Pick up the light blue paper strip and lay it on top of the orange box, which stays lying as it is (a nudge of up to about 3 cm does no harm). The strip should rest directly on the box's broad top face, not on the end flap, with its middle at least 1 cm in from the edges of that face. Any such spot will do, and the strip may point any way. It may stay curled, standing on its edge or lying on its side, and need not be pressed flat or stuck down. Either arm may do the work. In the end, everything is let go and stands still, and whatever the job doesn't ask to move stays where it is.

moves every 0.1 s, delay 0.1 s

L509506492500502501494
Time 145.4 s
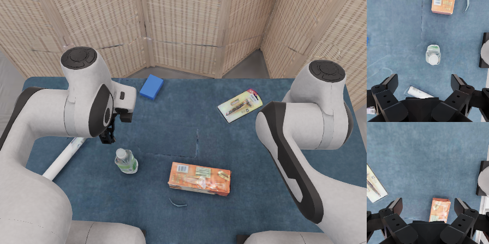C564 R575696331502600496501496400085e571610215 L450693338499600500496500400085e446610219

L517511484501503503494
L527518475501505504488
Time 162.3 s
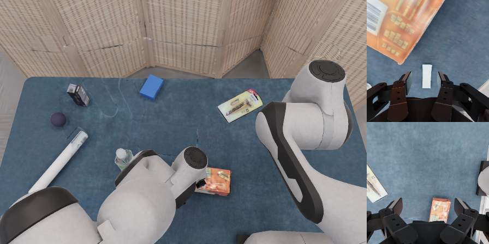C564 R575696331502600496501496400085e571610215 L488757300474596490544502410042e464604248

L500527494498498497500
L504527492496498496500
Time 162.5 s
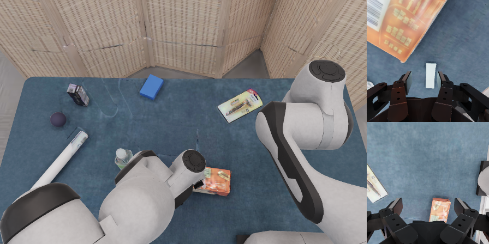C564 R575696331502600496501496400085e571610215 L486759300473596492543505410042e464604250

L508525491495497496500
L510522491495497495500
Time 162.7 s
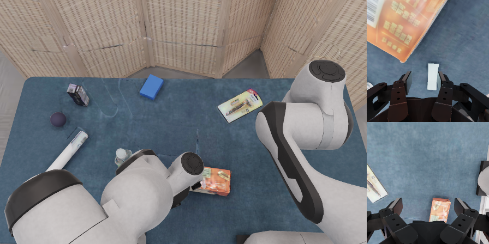C564 R575696331502600496501496400085e571610215 L484762300472596493543506410042e465604256

L513518491495497495500
L515514492495497494500
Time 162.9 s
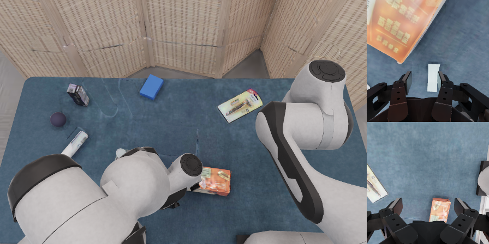C564 R575696331502600496501496400085e571610215 L483764300471595492543506410042e464604262

L516510494496497494500
L516507497496498495500
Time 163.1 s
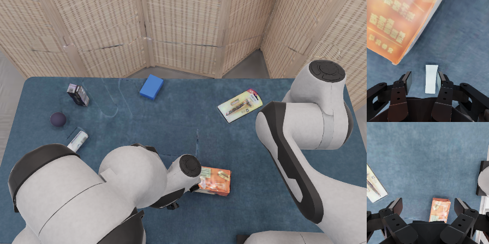C564 R575696331502600496501496400085e571610215 L483766298472596491544505410042e463604265

L515505499497498495500
L515504499497498495500
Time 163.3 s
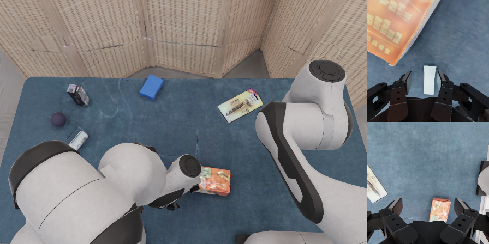C564 R575696331502600496501496400085e571610215 L484766298472596491544504410042e463604267

L514504499497498495460
L513504498497498496460
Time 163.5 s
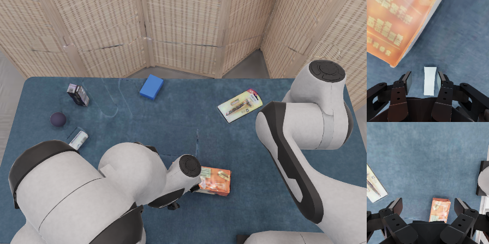C564 R575696331502600496501496400085e571610215 L484766299473596491544504410042e463604267

L510504496497498497460
L507504496497499498473
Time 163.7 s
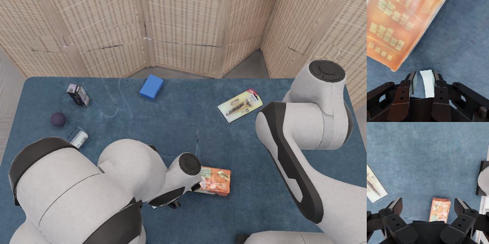C564 R575696331502600496501496400085e571610215 L486766299475596490545502411023e462604269

L504502496498500499481
L501501497499500500481
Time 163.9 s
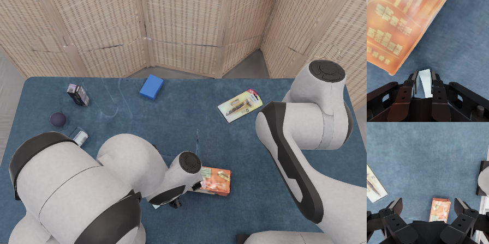C564 R575696331502600496501496400085e571610215 L487767299476596488546500411019e461605271

L499500498500500500481
L498499499
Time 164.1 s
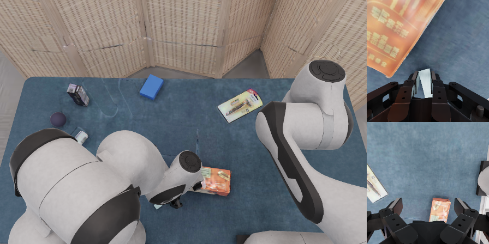C564 R575696331502600496501496400085e571610215 L488767298477596487546499411018e461605273

L497499500
L497499500
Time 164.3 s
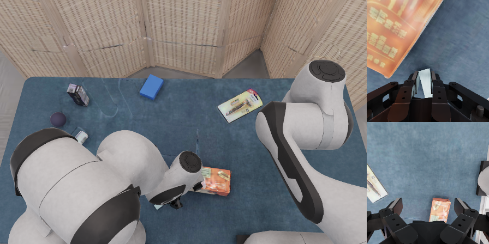C564 R575696331502600496501496400085e571610215 L488767298477596487546499411018e461605273

L497499500
L498494501
L499490502
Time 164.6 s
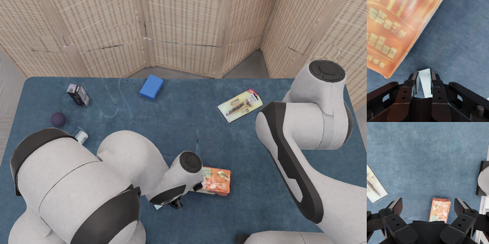C564 R575696331502600496501496400085e571610215 L488767298477596486546498411018e461605273

L500478505
L499467509503504503490
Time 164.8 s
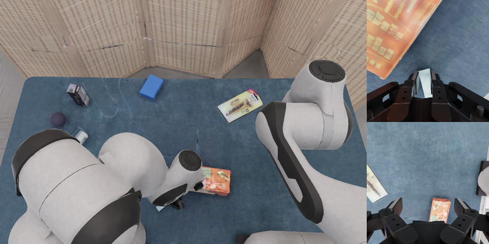C564 R575696331502600496501496400085e571610215 L490767296480596483549495413018e462605271

L499460512505505504490
L502456516507506504490
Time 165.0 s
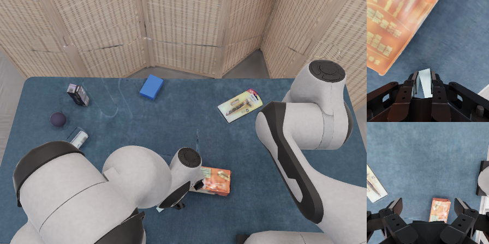C564 R575696331502600496501496400085e571610215 L490764296479596481550494413018e464604263

L504460516506505502490
L504467513504504501490
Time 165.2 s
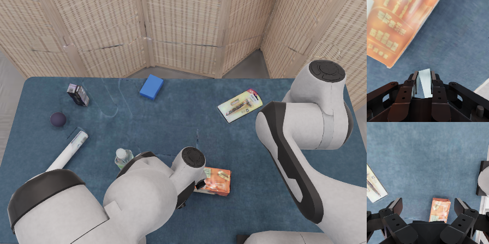C564 R575696331502600496501496400085e571610215 L490759297477596485548498412018e465604252

L502478509502503500490
L502486505
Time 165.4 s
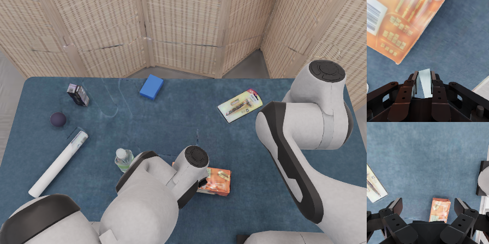C564 R575696331502600496501496400085e571610215 L490755299475596488547501412018e464604244

L502491502
L503493501499502498490
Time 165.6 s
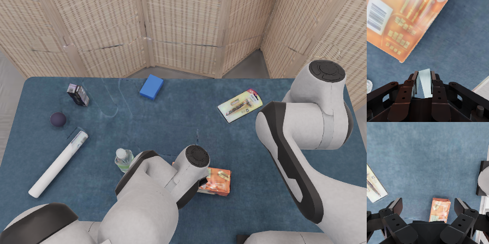C564 R575696331502600496501496400085e571610215 L490754299475596489547502412018e464605242

L503493501499502498490
L503493501499502498490
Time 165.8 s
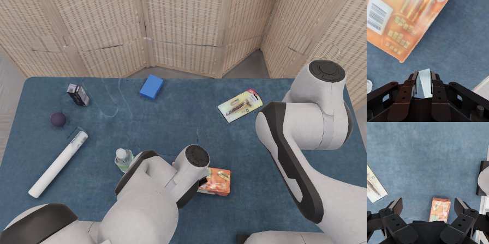C564 R575696331502600496501496400085e571610215 L490754299475596488547501412018e464605242

L502493501
L501494502
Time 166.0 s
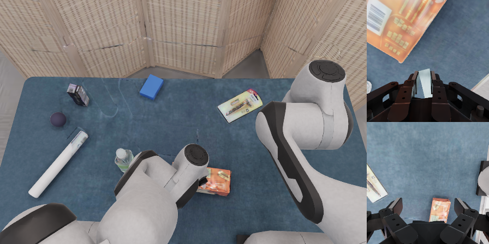C564 R575696331502600496501496400085e571610215 L491754299476596487547500412018e464604242

L500495502
L500498501
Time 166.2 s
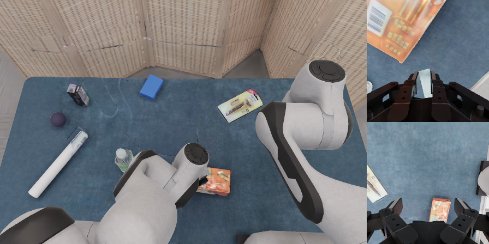C564 R575696331502600496501496400085e571610215 L491753300477596488546500411018e463605240

hold
hold
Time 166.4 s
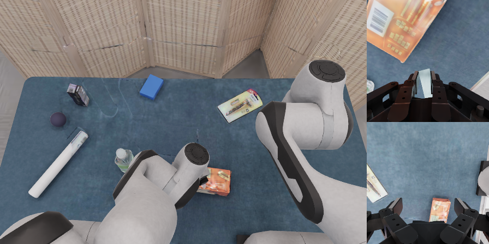C564 R575696331502600496501496400085e571610215 L491752300476596488545500411018e463605239

L499502499
L499502499
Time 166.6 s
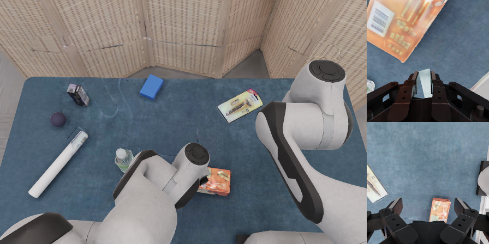C564 R575696331502600496501496400085e571610215 L491752300476596488545501411018e463605239

L499502499
L499502499
L499502499
L499502499
L499502499
L499502499
L499502499
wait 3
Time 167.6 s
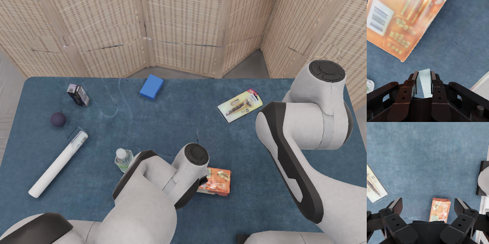C564 R575696331502600496501496400085e571610215 L491752300476596488546500411018e463605239

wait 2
L509492505
L517483511
L528477518
L536473525
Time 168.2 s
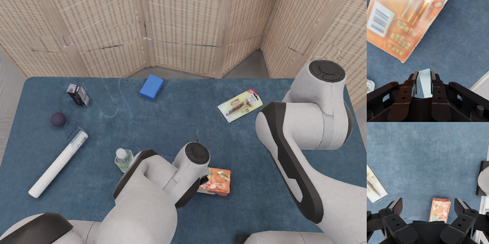C564 R575696331502600496501496400085e571610215 L492751300477596488546500411018e463605239

L540472530
L529480524
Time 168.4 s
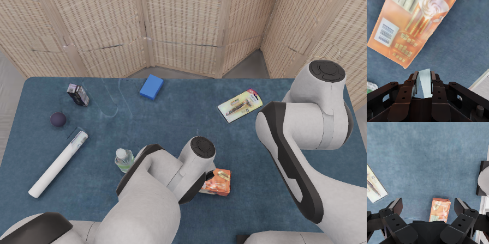C564 R575696331502600496501496400085e571610215 L497747304478597488546499411018e463605239

L531487523
L533494523499500503490
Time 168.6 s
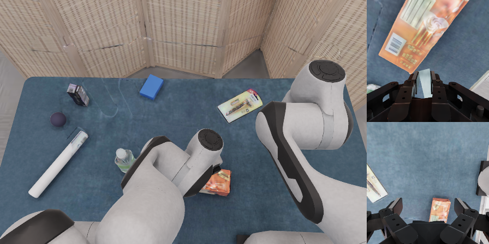C564 R575696331502600496501496400085e571610215 L502744308479597489545500411018e464605241

L539496526499500503490
L535497521
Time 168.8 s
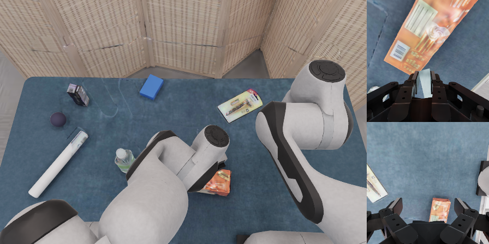C564 R575696331502600496501496400085e571610215 L505743311477597490545501411018e465604245

L536505521
L533511521
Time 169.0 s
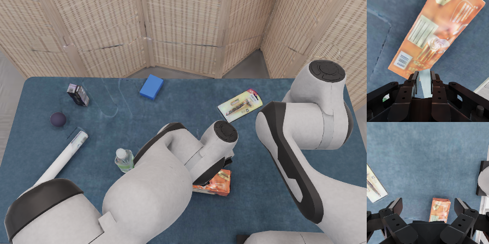C564 R575696331502600496501496400085e571610215 L510743314477597490545501410018e465604253

L531515520
L528514515
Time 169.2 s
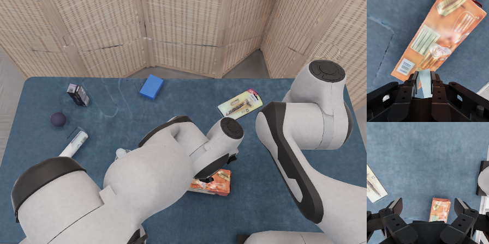C564 R575696331502600496501496400085e571610215 L514744317475596490544502410018e464604262

L523517511498498499490
L516517509
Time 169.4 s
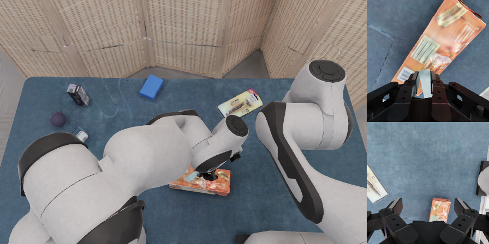C564 R575696331502600496501496400085e571610215 L517746318476596488545500410018e463605272

L510516509
L507515509
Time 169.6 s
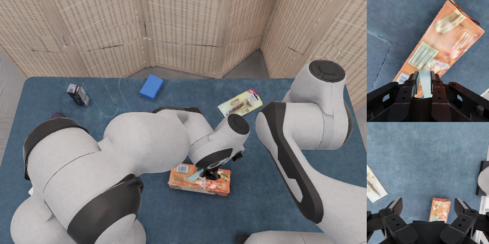C564 R575696331502600496501496400085e571610215 L519748319477596487545499411018e461607279

L507513508
L506510507
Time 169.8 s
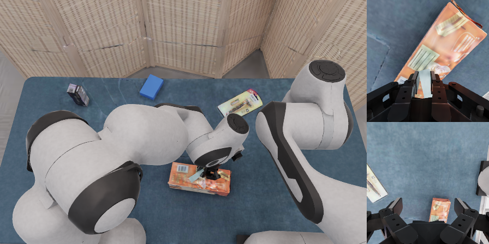C564 R575696331502600496501496400085e571610215 L520750319477596486546498411018e461608283

L506509507
L505509507503500501490
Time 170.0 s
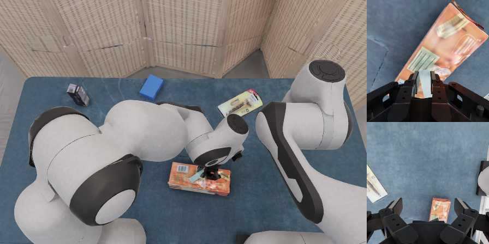C564 R575696331502600496501496400085e571610215 L520752319477596485546497411018e460609285

L505510508503500501490
L504508507503500501490
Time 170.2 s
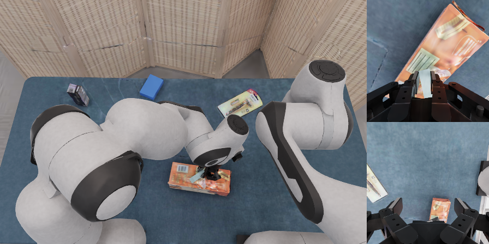C564 R575696331502600496501496400085e571610215 L520753319477596485546497411018e461609287

L504506507503500501490
L504504507503500501490
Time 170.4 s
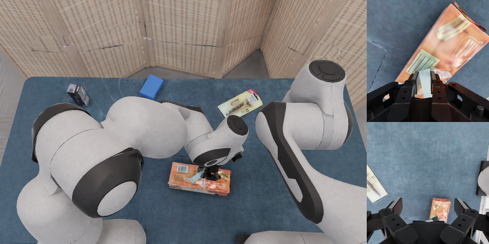C564 R575696331502600496501496400085e571610215 L520754319477596485546497411018e460610288

L503502508503500502490
L503502508503500502490
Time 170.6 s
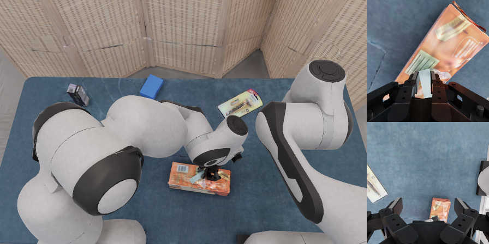C564 R575696331502600496501496400085e571610215 L521754319478596485546497411018e460610288

L503501508504500502490
L503501506503500501490
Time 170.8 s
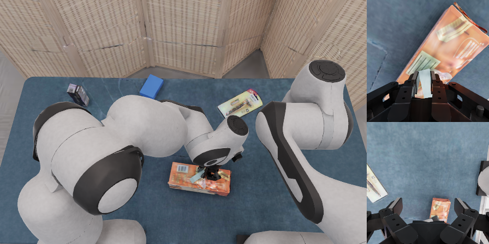C564 R575696331502600496501496400085e571610215 L521754320477596486546498411018e461610289

L502501503
hold
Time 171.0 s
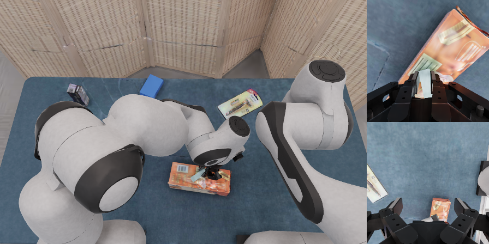C564 R575696331502600496501496400085e571610215 L521755321477596488546499411018e461611289

hold
hold
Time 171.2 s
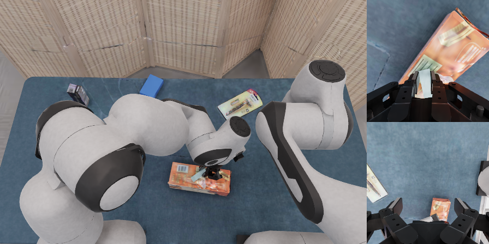C564 R575696331502600496501496400085e571610215 L522755321477597488546500411018e461611290

hold
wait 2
L499499500500500501522
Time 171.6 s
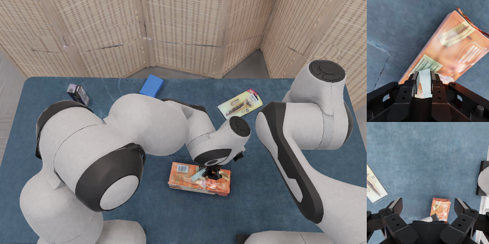C564 R575696331502600496501496400085e571610215 L522755321477597488546500411018e461611290

L499499500500500501522
L499499500500500501522
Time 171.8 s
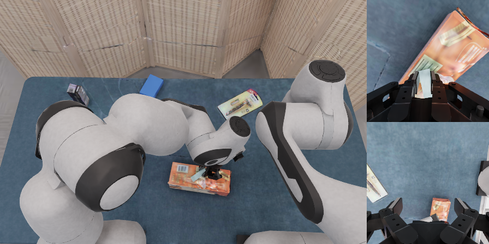C564 R575696331502600496501496400085e571610215 L521755321477596488546500411022e461611290

L500499500500500500515
hold
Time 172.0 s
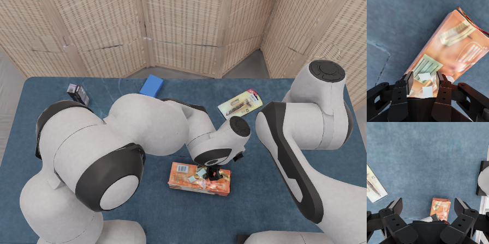C564 R575696331502600496501496400085e571610215 L521755321476596488546500411039e461611290

hold
hold
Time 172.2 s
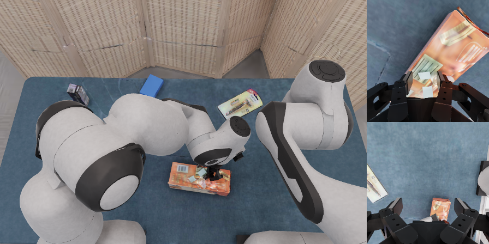C564 R575696331502600496501496400085e571610215 L521755321476596488546500411040e461611290

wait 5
L500494500
L500488500
L500474500
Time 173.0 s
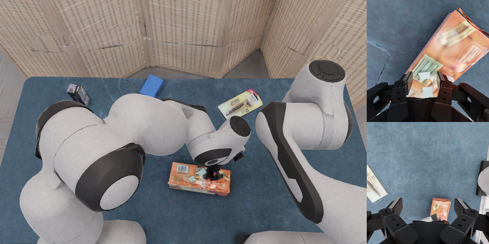C564 R575696331502600496501496400085e571610215 L522755321476596488546500411040e461611290

L498461499
L495451501
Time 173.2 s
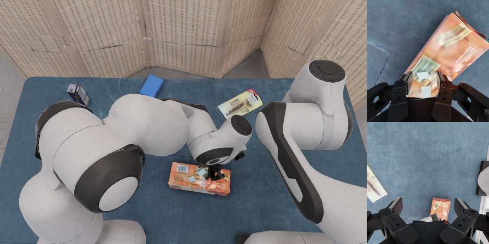C564 R575696331502600496501496400085e571610215 L523753320477596486547499412040e461610288

L492447503502502501500
L490455504503502502500
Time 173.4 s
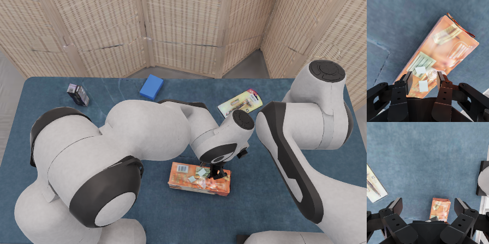C564 R575696331502600496501496400085e571610215 L524746320478596484547497412040e461608282

L490465503504502502500
L491479501503502501500
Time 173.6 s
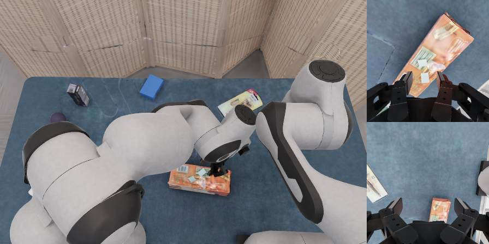C564 R575696331502600496501496400085e571610215 L523740321477596486547498412040e463605274

L493489499
L494496498
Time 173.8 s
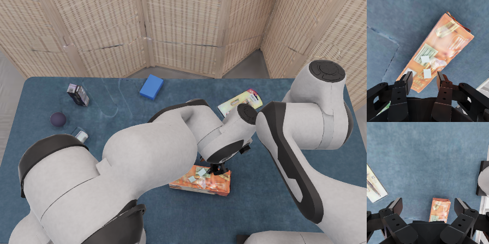C564 R575696331502600496501496400085e571610215 L523736322476596488546501411040e464604268

L494499497
L494500497
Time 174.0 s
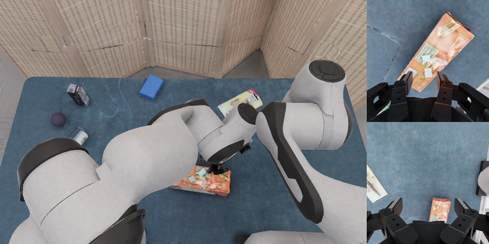C564 R575696331502600496501496400085e571610215 L523736322476596488546501411040e464604267

L494499498
L494499499
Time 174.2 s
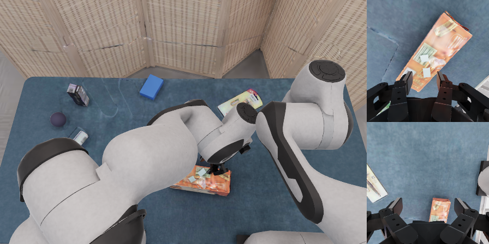C564 R575696331502600496501496400085e571610215 L523736321476596487546499411040e464604267

L496499500
L498499500
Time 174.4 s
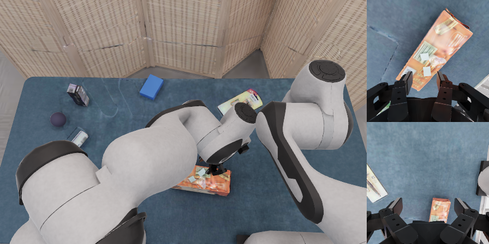C564 R575696331502600496501496400085e571610215 L522736321476596487546499411040e464604265

hold
hold
